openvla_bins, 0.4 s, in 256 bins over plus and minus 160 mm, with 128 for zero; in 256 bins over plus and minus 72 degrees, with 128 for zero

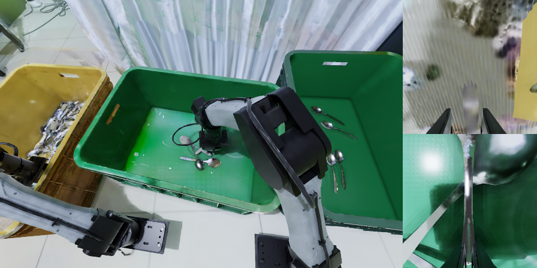R 48 58 669, 6 50 87, 100 -4 -4, 9. L -587 169 647, 10 48 87, 15 -87 47, 24. Camera 653, -6 -47 -88

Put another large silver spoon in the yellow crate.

148 90 39 136 123 129 0 155 69 34 135 123 144 89
